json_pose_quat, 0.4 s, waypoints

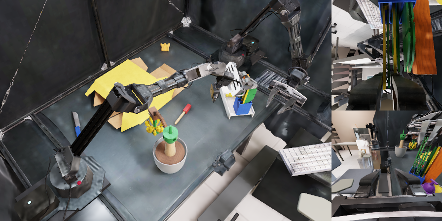R -343 -256 120, 0 100 -6, 100 0 0, 42. L -247 -229 200, -57 -68 -47, 76 -65 1, 7. Camera -510 512 918, 45 -44 -78, -71 -71 0
{"right": {"position": [-0.343, -0.256, 0.120], "rotation": [0.485, -0.513, -0.516, -0.486], "gripper": 0.042}, "left": {"position": [-0.247, -0.229, 0.200], "rotation": [0.222, 0.779, 0.356, -0.466], "gripper": 0.007}}

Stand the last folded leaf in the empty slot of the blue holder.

{"right": {"position": [-0.344, -0.256, 0.120], "rotation": [0.486, -0.514, -0.514, -0.485]}, "left": {"position": [-0.246, -0.229, 0.200], "rotation": [0.221, 0.778, 0.359, -0.465], "gripper": 0.020}}
